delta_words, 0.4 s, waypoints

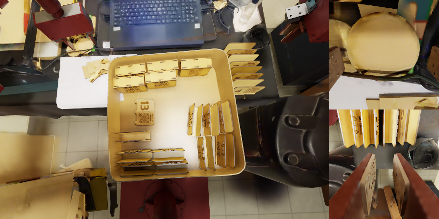R 317 352 272, 0 100 -1, -3 1 100, 15. L -309 528 369, 0 100 0, 96 0 27, 74. Base. Head 0 78. Camera 558, 0 98 21, 100 0 0

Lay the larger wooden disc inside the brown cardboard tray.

R up 2 tipaway 0 close 1 L down 8 tipaway 0 B500500501 E500500
